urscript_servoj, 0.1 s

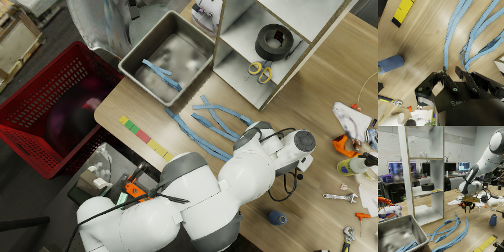R joints -27 40 3 -106 -4 147 25, 579 -261 115, -2 -2 -100, 72 69 -3, 32. Camera 224 -94 1320, 19 15 -97, 64 -77 1
servoj([-0.4695, 0.6910, 0.0518, -1.8584, -0.0759, 2.5620, 0.4390])
rq_move(152)

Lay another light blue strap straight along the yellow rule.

servoj([-0.5214, 0.8216, 0.0748, -1.7092, -0.0631, 2.5471, 0.3328])
rq_move(154)
